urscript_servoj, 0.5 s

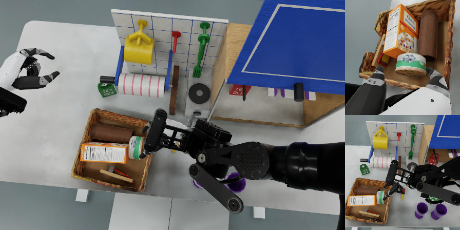R joints 101 -6 -25 97 -3 -21 -18, 316 89 82, -38 69 -62, 90 13 -41, 67, tips -3 125 207, 1 194 207, -20 118 166, -41 124 160, -62 131 156. L joints -18 69 -44 -92 54 22 -9, 469 336 164, 53 -73 -43, 85 40 35, 32, tips 13 117 202, 14 169 216, 27 115 170, 49 119 164, 70 124 158. Camera 176 0 757, 32 3 -95, 13 -99 1
servoj([1.7625, -0.1047, -0.4317, 1.6936, -0.0466, -0.3685, -0.3128]) # right
rq_move(67) # right
set_thumb([-0.003, 0.125, 0.207]) # right
set_index([0.001, 0.194, 0.207]) # right
set_middle([-0.020, 0.118, 0.166]) # right
set_ring([-0.041, 0.124, 0.160]) # right
set_little([-0.062, 0.131, 0.156]) # right
servoj([-0.3087, 1.1973, -0.7668, -1.6060, 0.9497, 0.3880, -0.1593]) # left
rq_move(170) # left
set_thumb([0.013, 0.117, 0.202]) # left
set_index([0.014, 0.169, 0.216]) # left
set_middle([0.027, 0.115, 0.170]) # left
set_ring([0.049, 0.119, 0.164]) # left
set_little([0.070, 0.124, 0.158]) # left

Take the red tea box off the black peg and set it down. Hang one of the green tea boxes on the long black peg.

servoj([1.8372, -0.2932, -0.4179, 1.8508, -0.0451, -0.4010, -0.2929]) # right
rq_move(54) # right
set_middle([-0.019, 0.118, 0.166]) # right
servoj([-0.4039, 1.1318, -0.6963, -1.6872, 1.0081, 0.3058, 0.1453]) # left
rq_move(162) # left
set_thumb([0.013, 0.118, 0.202]) # left
